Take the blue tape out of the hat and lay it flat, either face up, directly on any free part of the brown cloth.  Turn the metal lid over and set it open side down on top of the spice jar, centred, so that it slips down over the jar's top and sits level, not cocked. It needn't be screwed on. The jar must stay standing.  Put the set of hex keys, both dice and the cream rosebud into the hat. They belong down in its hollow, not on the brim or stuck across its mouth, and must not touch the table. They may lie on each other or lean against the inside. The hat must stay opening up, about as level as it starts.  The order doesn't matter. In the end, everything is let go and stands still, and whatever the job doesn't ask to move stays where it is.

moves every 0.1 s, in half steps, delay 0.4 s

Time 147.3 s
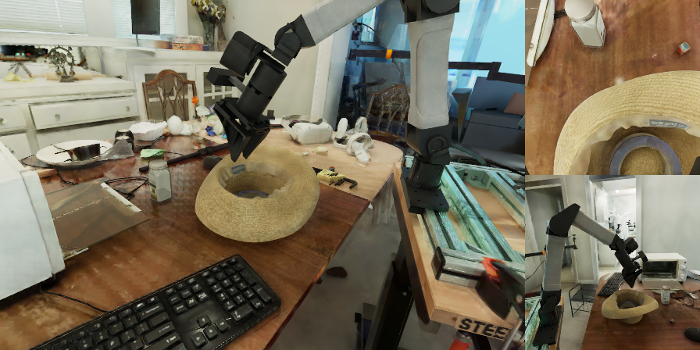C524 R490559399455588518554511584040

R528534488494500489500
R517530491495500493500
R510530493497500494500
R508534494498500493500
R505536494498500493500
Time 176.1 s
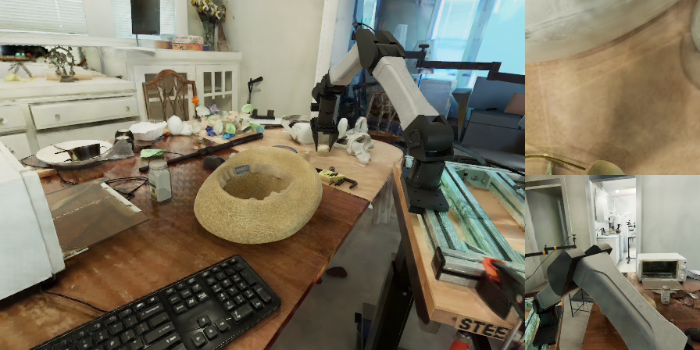C524 R560589515505597525600495501046

R456420454502496510500
R459434441500496508500
R460446425499494507500
R455442413500492508500
R458444439505494510500
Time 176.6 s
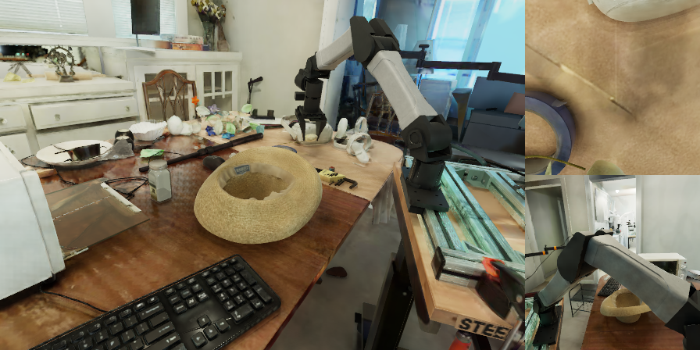C524 R545576505502598520599496510046

R459440441510496509500
R460442434510496509500
R461442415510494507500
R465450435509494505500
R469450436510496504500
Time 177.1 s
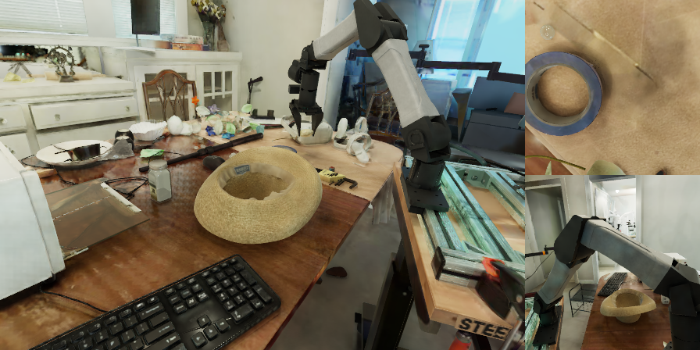C524 R539569493500598520599497515046

R473454432513496504500
R474452419514498502500
R476456434511498502500
R473458437513498501500
R473464432513498498500
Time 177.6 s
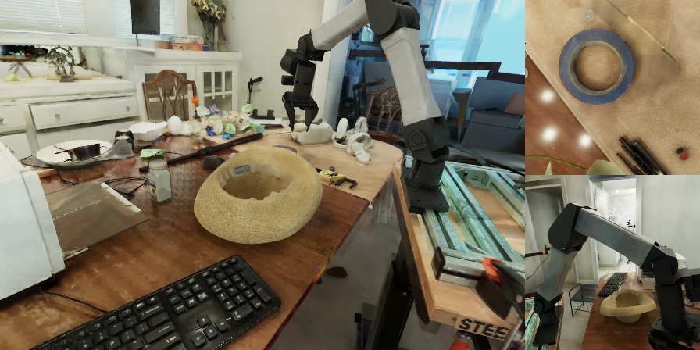C524 R532563481496597525598499520046

R473464420514496497500
R478466436513498498500
R480468436511498497500
R482472431511498491500
R478474417511496488500
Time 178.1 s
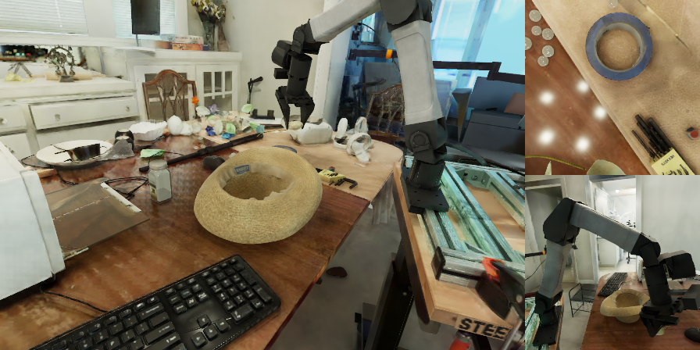C524 R525558468496595532597496525046

R482476434511498494500
R479476440513498495500
R479478437514496494500
R473480426517492491500
R475480444513494495500
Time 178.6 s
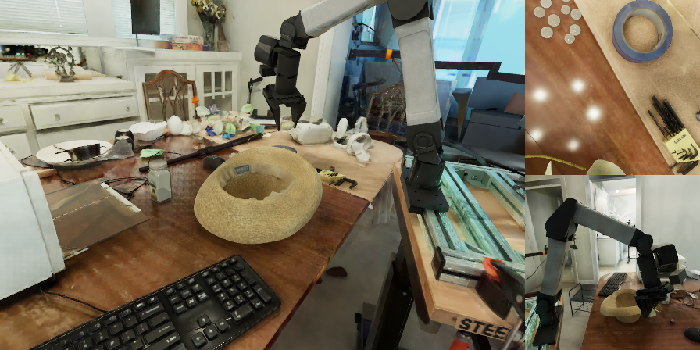C524 R517555455499593537594488531046

R477490449514494497500
R472500447515492495500
R474506443515490492500
R475524433515484492500
R478532436518484495500
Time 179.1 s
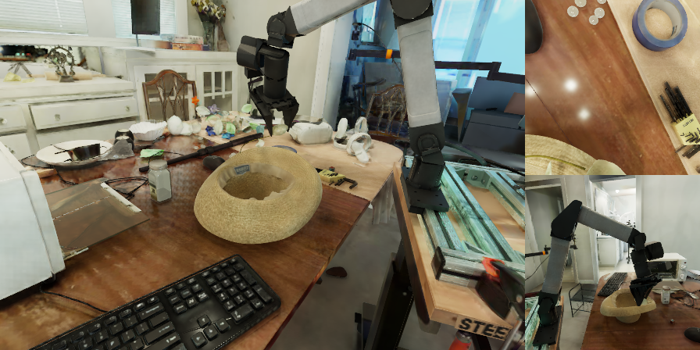C524 R512554442502590544591479537046

R485532445518484495500
R499550445517482491500
R505564447518480492500
R511556458515484492500
R517554464514484491500
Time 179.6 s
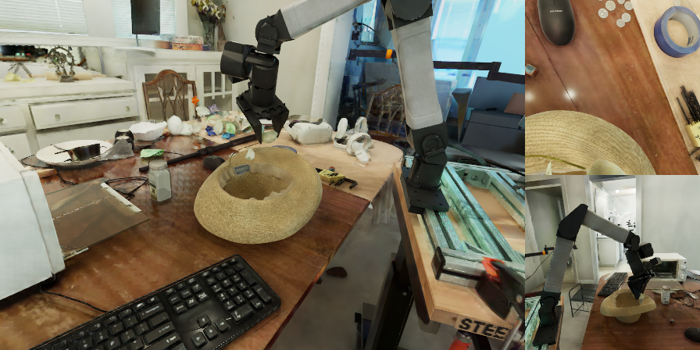C524 R504557430498585553585474545046

R514550470514484494500
R516552474511484494500
R520550475511484491500
R520550481511484491500
R521548484510484493500
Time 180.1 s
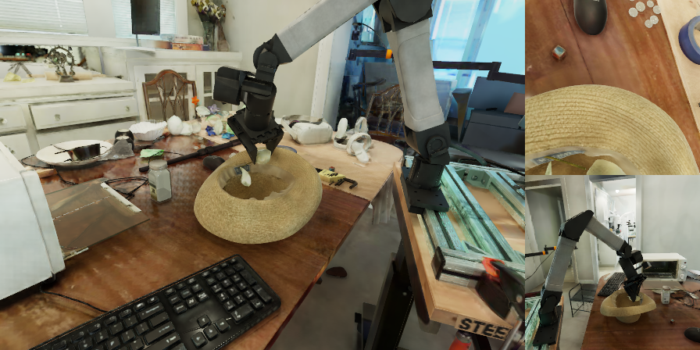C524 R501566421491579560580469552046

R522552482510482493500
R523552483509482490500
R525548485508482488500
R525542488507484490500
R524536492505488491500
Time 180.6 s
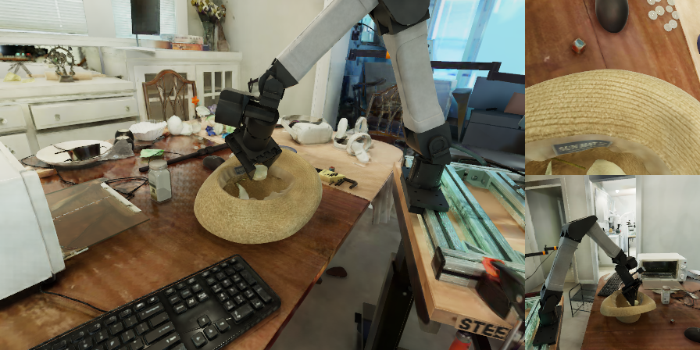C524 R499576417482574564576469557046

R524532492505490491500
R524530492505490491500
R524526492505490491500
R524526492505490491500
R522526493505490491500
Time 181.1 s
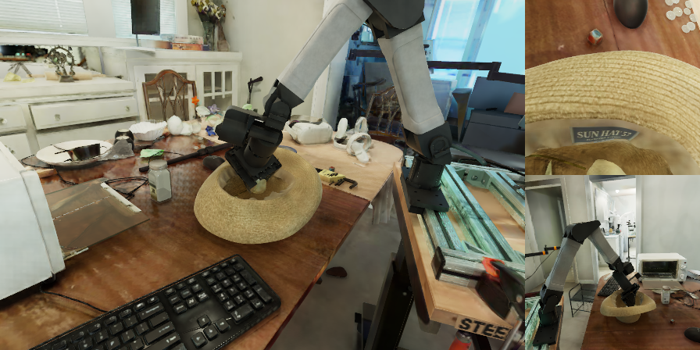C524 R499583415476572565571467562046

R524522492504492490500
R525516493502494491500
R522510493501494493500
R521510495501496493500
R521508495501496493500
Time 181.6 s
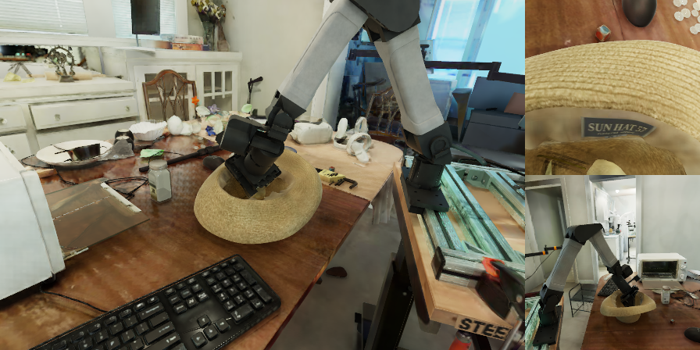C524 R499587414474570566569466564046

R520508494501496493500
R517506496501496493500
R508502497
R506500500
hold
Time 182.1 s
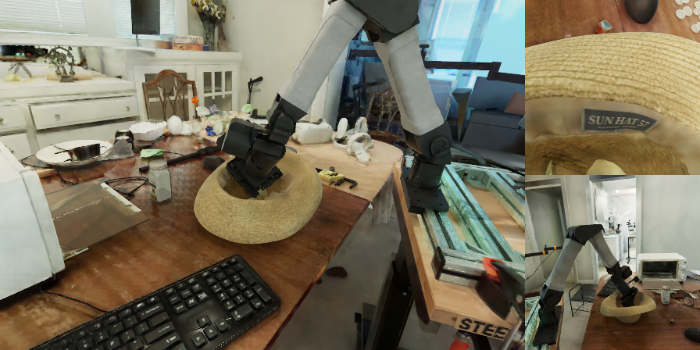C524 R500588414474570566568464564046

hold
hold
hold
R500498500500500500516
R500498500500500500516
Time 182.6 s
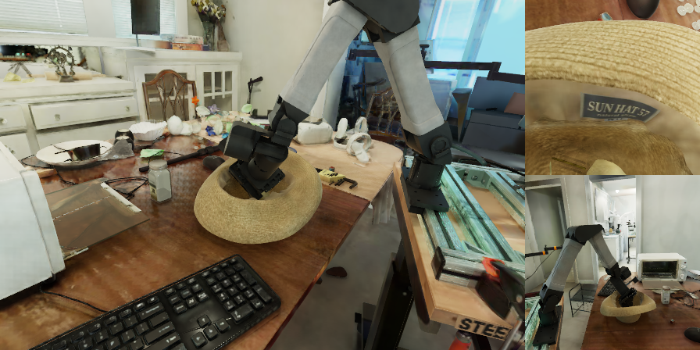C524 R502589414475571566566463565046

R500498500500500500510
hold
hold
hold
hold
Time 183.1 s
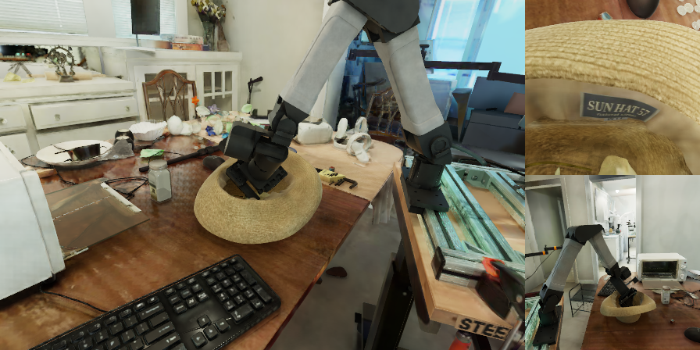C524 R502589414475571566566462565063

R496484499499500504500
R496470499497500506500
R493458499495502509500
R483446498492502514500
R474430498487504520500
R474420498483506525500
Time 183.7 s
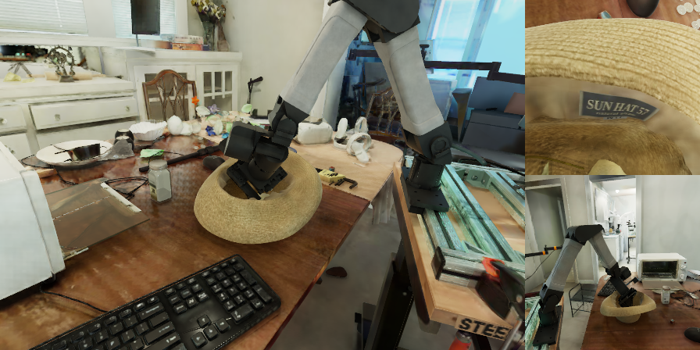C524 R502589414475571566565462565061

R472402504475510534500
R471390508471514541500
R479390516469520539500
R488398519470522538500
R497416524473524535500
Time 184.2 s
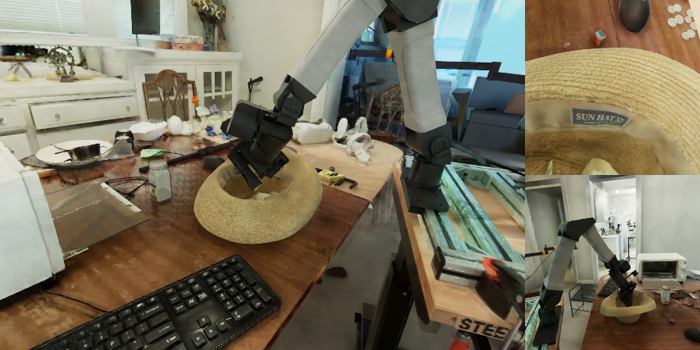C524 R501578414471571564568469566061

R498422528477524533500
R514432538481528526500
R527442547484532520500
R516458533488524519500
R519466539489524517500
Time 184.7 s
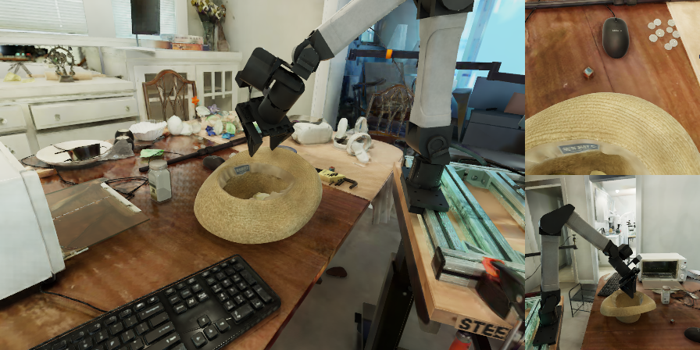C524 R501559419464573558580492559061

R533472544491528513500
R546476553492532509500
R550484555493532507495
R555492556492534506495
R559500557492534503500
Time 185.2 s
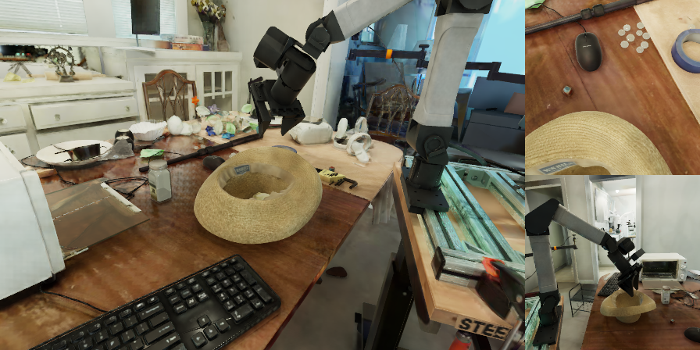C524 R507551427470574560589500545061

R559504557492536503500
R559508554490536505500
R553510549490534505500
R554514547489534506495
R554520547486536506495
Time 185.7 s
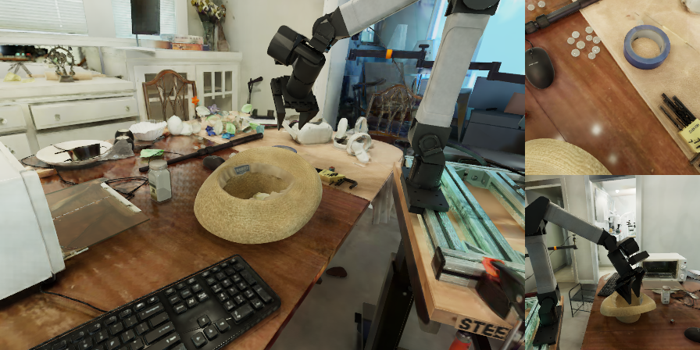C524 R518550438483576563596500527056

R548522539486532506500
R548530536485534505500
R551540536482536505500
R545540531482532505500
R547540532482534508500
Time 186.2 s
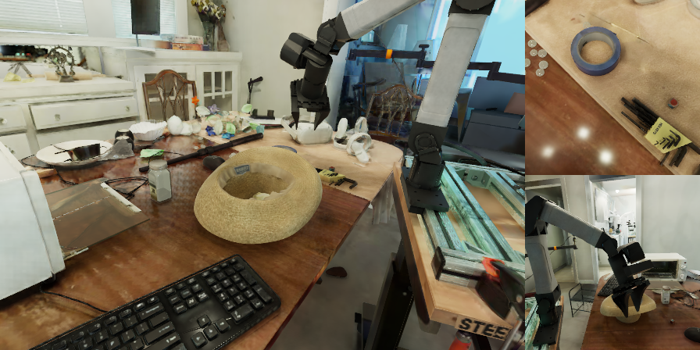C524 R533552451501579561600499501050

R548540533481536509500
R539536528482530508500
R539536528483532509500
R541534535482536513500
R532526533486532512500
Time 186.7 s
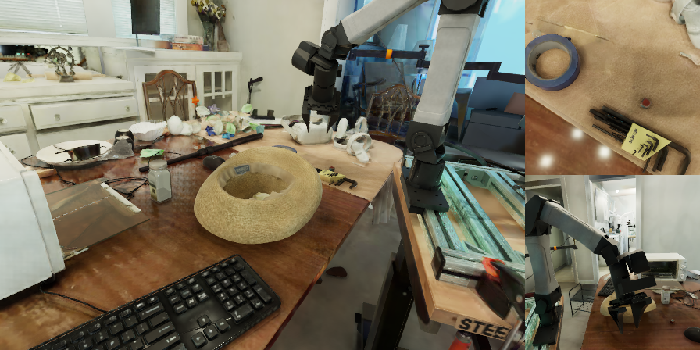C524 R544557460513584553598499479051

R530526538486532515500
R526524546489534517500
R522518547492532517500
R516520545495528517500
R506520544498524517500
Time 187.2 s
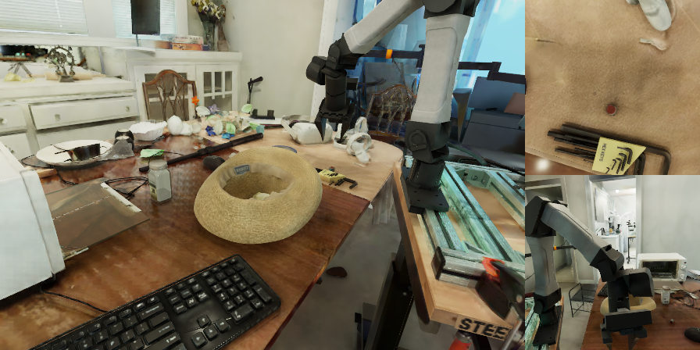C524 R556565465523589540591495458051

R505522542499522516500
R500518541501518514500
R493514537502514513500
R487512537505512513500
R487510534505510513500
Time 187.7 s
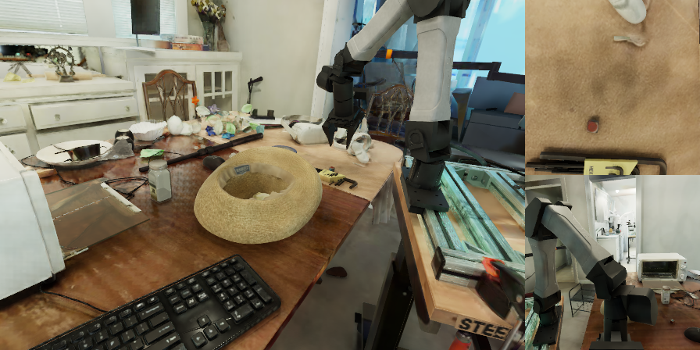C524 R564571469526592528582495444051

R489510533505508513500
R490510532503508511500
R491512530505508510500
R490512529503508508500
R491506527503508508500
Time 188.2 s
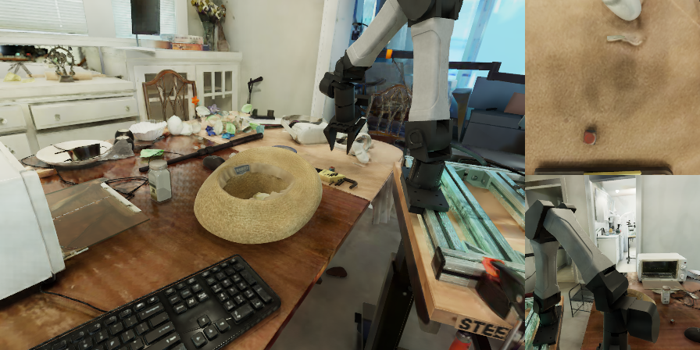C524 R565576471525593525579495439051

R491502524503506508500
R488496527506506508500
R488496527506506508500
R488496527506506508500
R488496527506506508500
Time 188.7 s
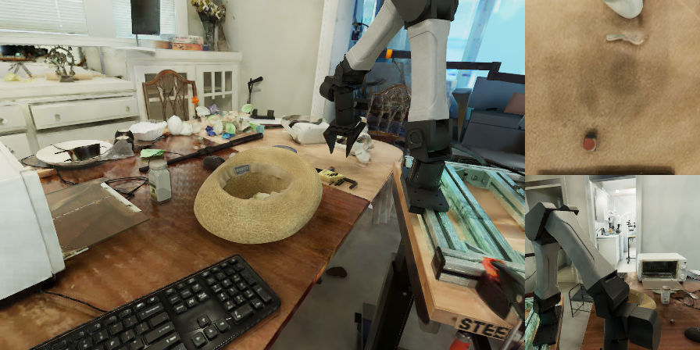C524 R566578472525594524578495438051

R490496523505506507500
R493498513503504506500
R496500504
hold
hold
hold
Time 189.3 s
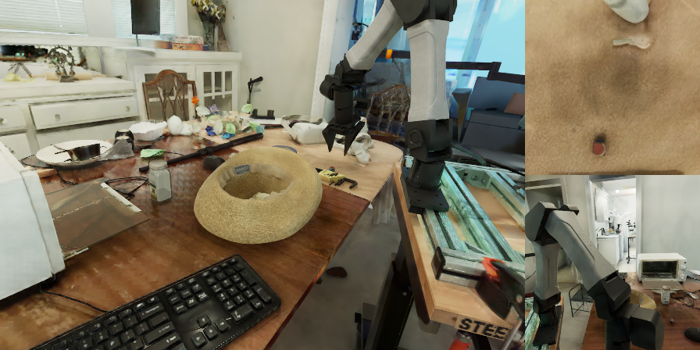C524 R564578475523594526577499436051

R502528507
R500550511
R505562507
R505544494493500496500
R505536494494500497500
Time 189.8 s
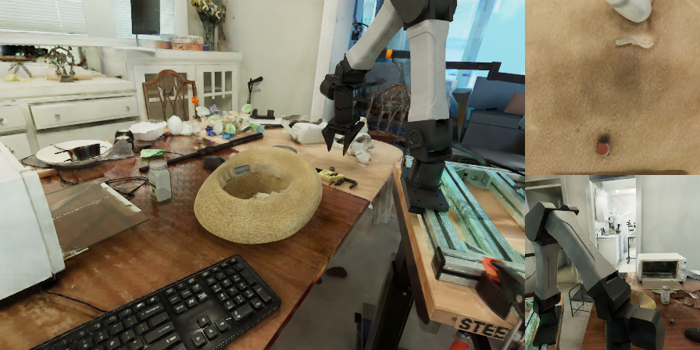C524 R564578476521594527577501436051

R501530499
R503532500
R503528497
R503524497
R504522496
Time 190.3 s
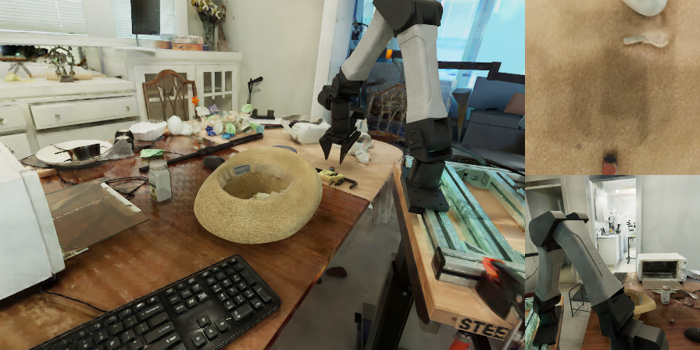C524 R564587479522594526576501435051

R503522497
R503520497
R501520496
R501512496
R503506497
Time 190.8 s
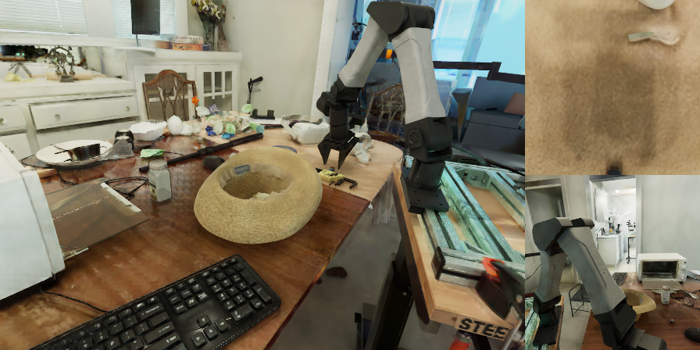C524 R563592480522594526576501435051

R503504497
R503502497
R501502496
R501502496
R501502496
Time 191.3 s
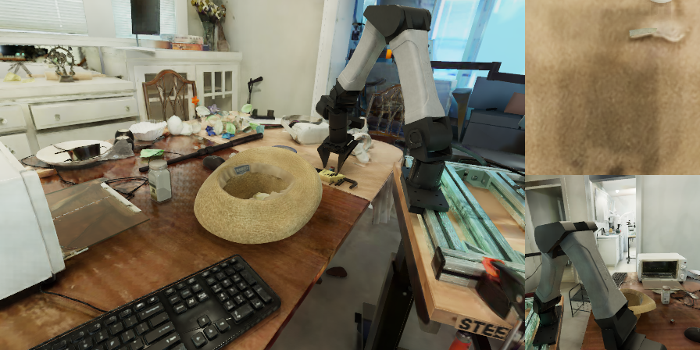C524 R563595480522594526576500435051

R501502496
R501502496
R501502496
R501502496
R501502496
R501502496
R501502496499498499460
R501502496499498499460
R503502497499500499463
R501502499499500499485
R501502499500500500487
R501502499500500500487
R500502497500500500487
R500464492
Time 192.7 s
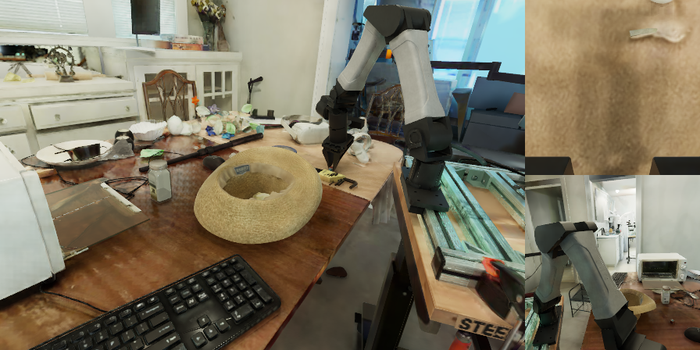C524 R563595480522594526576500435013

R497428486503498500490
R489400479510494501490
R474378490521492506490
R463382472524488506490
R463398452524488503490
R456410430521488501490
R451414420521488501490
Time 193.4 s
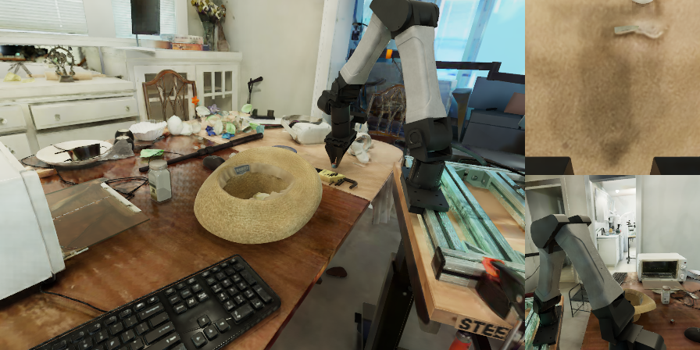C524 R565590476523595522576497435013

R452426426520492502490
R458438437517498502490
R464448442514500502490
R479464464511504502490
R476464464511504502490
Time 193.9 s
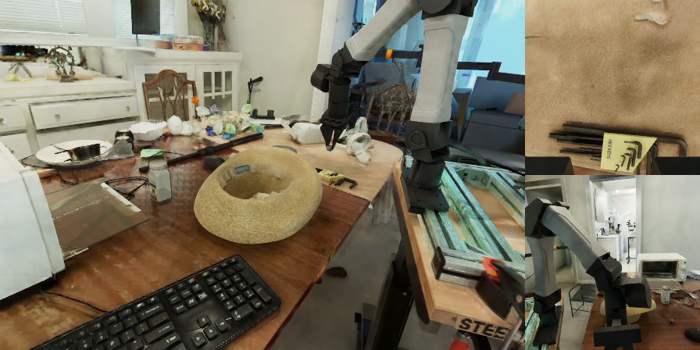C524 R553569462516592536586505449013

R471464454510504501490
R457456444511500502490
R461456472514504508490
R452454478515506511490
R446452470513504509490
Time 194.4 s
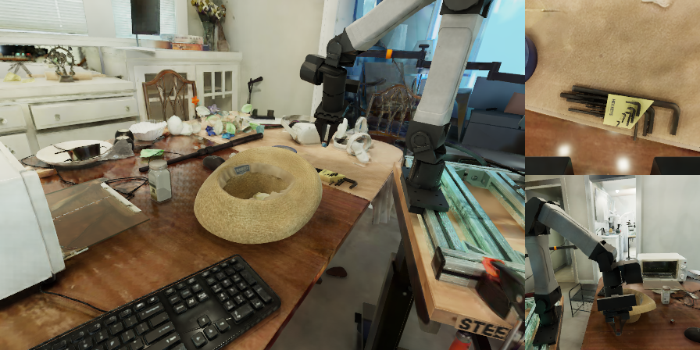C524 R547563449517591539589503454013

R436454455512500508490
R449464475512504511490
R451474474510504509490
R449480461507502504490
R435480446507498504490
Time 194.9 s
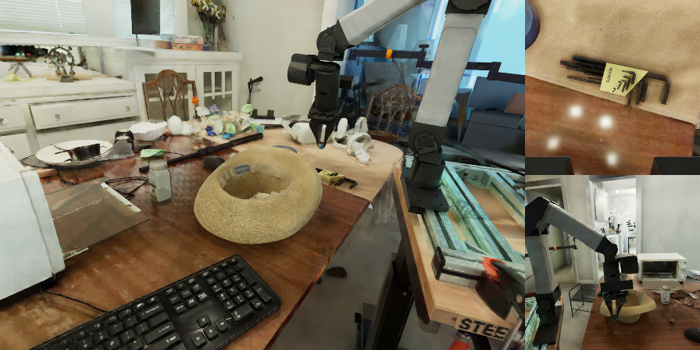C524 R541560437519590540591499459013

R431486445507500507490
R430492446507500507490
R436496452507500507490
R434504453506500508490
R434510453505500507490
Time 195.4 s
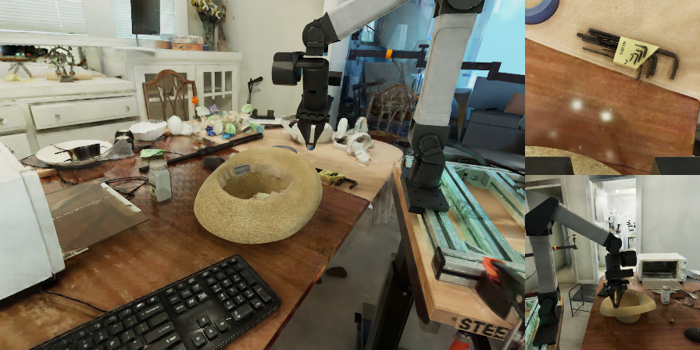C524 R531558426518589542593498465013

R436514452503500506490
R437524453502500504490
R436530455500500506490
R439532457497500506490
R440538461495500506490
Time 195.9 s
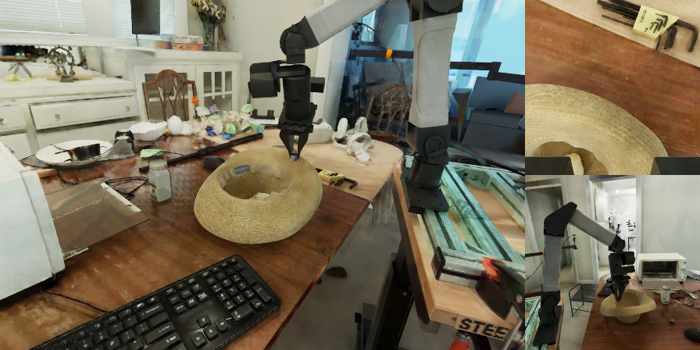C524 R520562414517588544595497470013

R436546463493502507490
R444538470493502507490
R449540475493504507490
R452538481492506509490
R454536485490506507490
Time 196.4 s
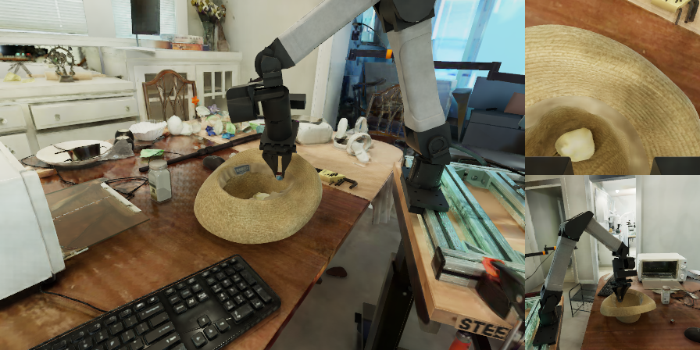C524 R511572406519588544596492474013

R464526489492506506490
R466518493493508507490
R467514497495506509490
R469514498495508509490
R472512501493508507490
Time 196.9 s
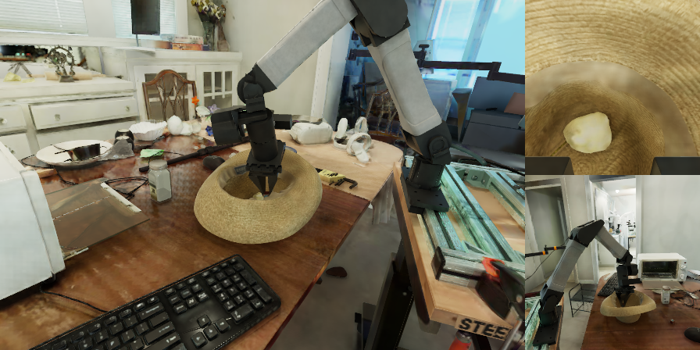C524 R506583402521589540596490473013

R473508503495508509490
R472506504495508509490
R473506503495506509490
R473508503496506507490
R476502502496506507490
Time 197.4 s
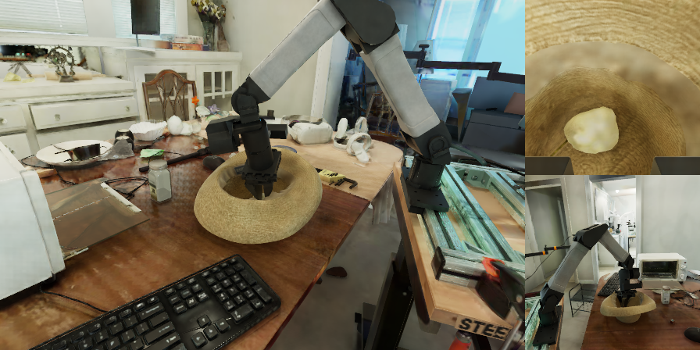C524 R504588402522590537595488472013

R476498502496504507490
R476492502498504509490
R475492501498504509490
R477492501499504507490
R477492501499504507490
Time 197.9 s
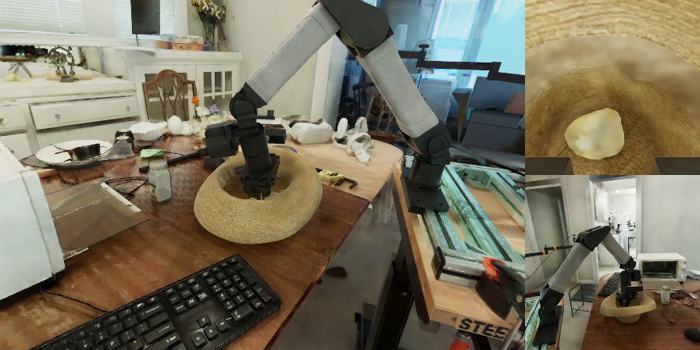C524 R503591402523591535595488470013

R483494501499502507490
R492496500
R497498500
hold
hold
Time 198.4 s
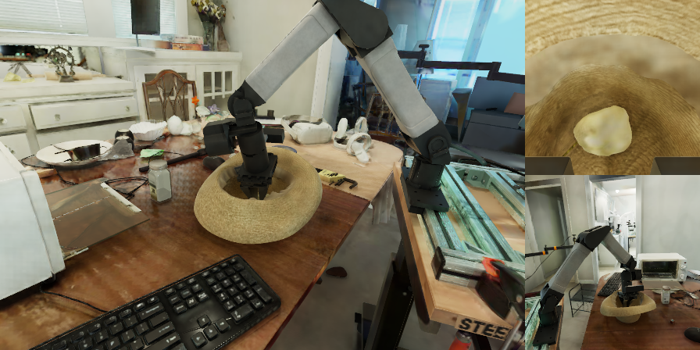C524 R501590402521592534595490470013

hold
R500498500500502500516
R500498500500502500516
R500496500500500500515
hold
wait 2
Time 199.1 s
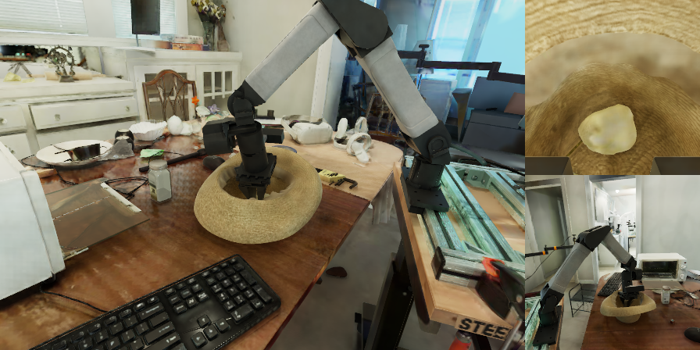C524 R500590402520592534595491469013

hold
R499480501
R497462503
R488424510501494499500
R470392518501490501500
R446374532503484506500
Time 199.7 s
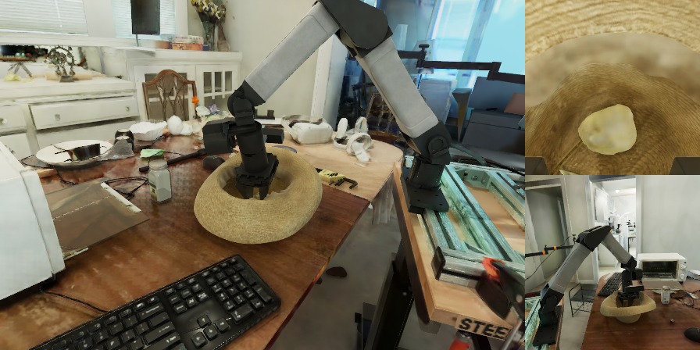C524 R500590402520592534595491469028

R441376543505478507500
R444396558506474505500
R452412564509470502500
R453436571509468502509
R458458573510466498509
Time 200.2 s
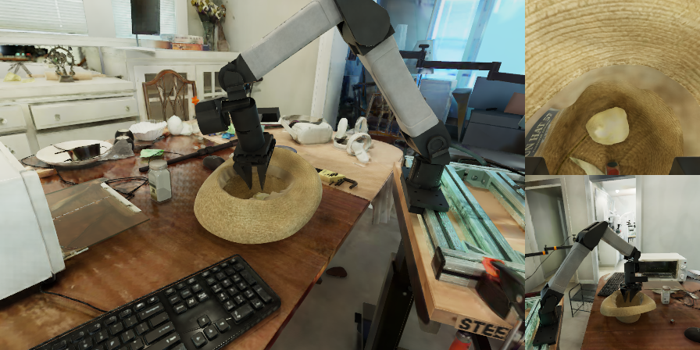C524 R498576405524591533595486471028

R477486558508472491500
R481506562507472487505
R476512568505470488505
R473510568505470491500
R473516573507468493504
